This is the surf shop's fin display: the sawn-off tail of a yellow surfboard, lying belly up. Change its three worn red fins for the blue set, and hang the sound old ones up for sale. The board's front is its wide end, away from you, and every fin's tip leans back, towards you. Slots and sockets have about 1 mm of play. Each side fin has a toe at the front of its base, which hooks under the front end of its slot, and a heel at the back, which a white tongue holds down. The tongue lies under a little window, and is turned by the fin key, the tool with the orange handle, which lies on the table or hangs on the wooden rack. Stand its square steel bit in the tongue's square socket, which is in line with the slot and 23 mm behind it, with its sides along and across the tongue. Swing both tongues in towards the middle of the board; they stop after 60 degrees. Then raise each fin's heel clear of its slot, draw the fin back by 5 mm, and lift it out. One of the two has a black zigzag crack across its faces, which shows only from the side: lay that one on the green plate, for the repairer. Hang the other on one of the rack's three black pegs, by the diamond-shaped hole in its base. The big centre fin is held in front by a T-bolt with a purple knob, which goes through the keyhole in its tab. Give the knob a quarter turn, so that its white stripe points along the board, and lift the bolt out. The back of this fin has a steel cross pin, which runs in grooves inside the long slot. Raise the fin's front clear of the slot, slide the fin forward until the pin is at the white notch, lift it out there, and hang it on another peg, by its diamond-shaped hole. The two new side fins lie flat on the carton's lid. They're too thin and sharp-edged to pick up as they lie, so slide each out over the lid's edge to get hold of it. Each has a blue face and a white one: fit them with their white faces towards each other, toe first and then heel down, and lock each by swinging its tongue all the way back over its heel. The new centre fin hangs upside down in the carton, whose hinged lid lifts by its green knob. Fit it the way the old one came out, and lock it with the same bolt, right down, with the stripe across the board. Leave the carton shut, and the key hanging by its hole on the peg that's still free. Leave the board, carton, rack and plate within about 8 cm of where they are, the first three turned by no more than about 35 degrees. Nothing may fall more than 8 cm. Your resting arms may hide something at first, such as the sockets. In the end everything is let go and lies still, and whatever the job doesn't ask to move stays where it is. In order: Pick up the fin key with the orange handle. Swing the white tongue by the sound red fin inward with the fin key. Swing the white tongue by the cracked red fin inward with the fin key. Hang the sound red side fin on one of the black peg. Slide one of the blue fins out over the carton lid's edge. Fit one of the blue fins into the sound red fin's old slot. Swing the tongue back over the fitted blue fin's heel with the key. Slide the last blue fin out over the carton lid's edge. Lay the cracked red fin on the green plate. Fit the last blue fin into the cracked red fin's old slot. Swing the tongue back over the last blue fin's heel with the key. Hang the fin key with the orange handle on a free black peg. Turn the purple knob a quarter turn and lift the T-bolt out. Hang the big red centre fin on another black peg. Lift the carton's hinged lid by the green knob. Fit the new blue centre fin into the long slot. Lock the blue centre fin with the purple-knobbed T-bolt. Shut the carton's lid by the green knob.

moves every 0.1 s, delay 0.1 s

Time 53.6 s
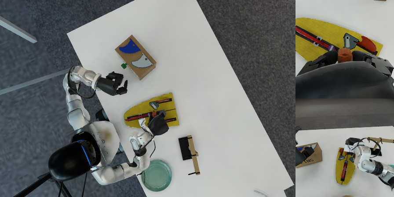C588 R511728236482588544576484563022e494722179 L474701280558560554563509423023e407712276

R508494471514510493490e482522474
R508496467513512490490
R506497472510510491490
R504497474508510490490
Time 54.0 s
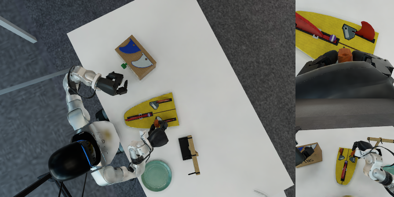C588 R513729225492581558582472550022e488729169 L474701280558560554563509423023e407712276

R501499476507510490490
R500503473505511490490
R500499482504508492490
R498499485503506492490
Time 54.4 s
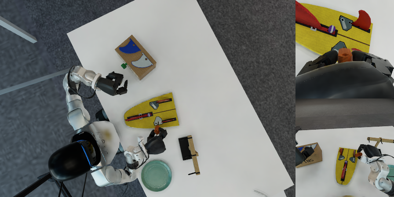C588 R513730217505577563584462539022e481734162 L474701280558560554563509423023e407712276

R496501487502506493490
R495504488501505494490e479510492
R496502490501505494490e481508495
R496502491501504495490
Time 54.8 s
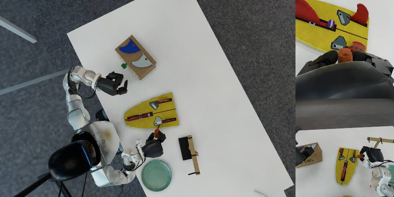C588 R512731213514575564583456533022e476736159 L474701280558560554563509423023e407712276

R497500491501504494490
R496501492501504495490
R495502492501503496490
R496501495501502497490
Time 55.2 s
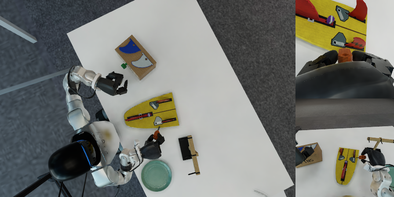C588 R512732211521574564582451529022e471737158 L474701280558560554563509423023e407712276

R496501497
R497501499
R496501499
R497502499
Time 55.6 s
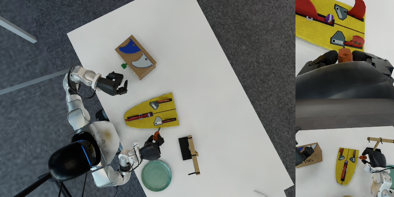C588 R512732210524572565582449527022e470738157 L474701280558560554563509423023e407712276

R497502499
R497502499
R497502499
R497502498
